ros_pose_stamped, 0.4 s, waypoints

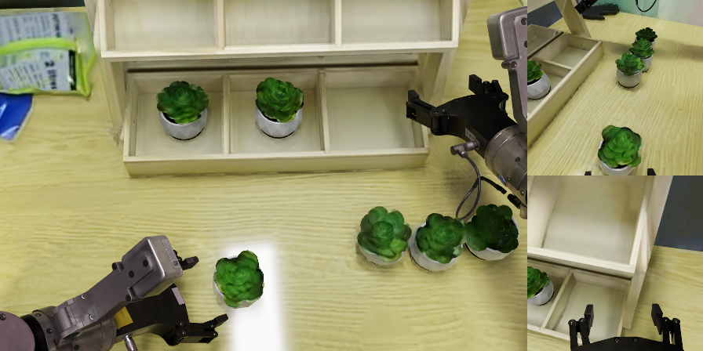R 460 -217 149, 80 15 -58, 17 -99 -2, 71. L 273 93 73, 28 -71 -65, -93 -37 0, 70. Camera 117 36 832, 36 -4 -93, -11 -99 0
right_pose: {position: {x: 0.4603, y: -0.2170, z: 0.1492}, orientation: {x: -0.887, y: -0.072, z: -0.454, w: 0.048}}
right_gripper: {position: 0.0706}
left_pose: {position: {x: 0.2729, y: 0.0932, z: 0.0727}, orientation: {x: 0.752, y: -0.508, z: 0.348, w: 0.235}}
left_gripper: {position: 0.0698}

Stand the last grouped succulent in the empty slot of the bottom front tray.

left_pose: {position: {x: 0.2900, y: 0.0530, z: 0.0421}, orientation: {x: 0.751, y: -0.506, z: 0.350, w: 0.238}}
left_gripper: {position: 0.0706}
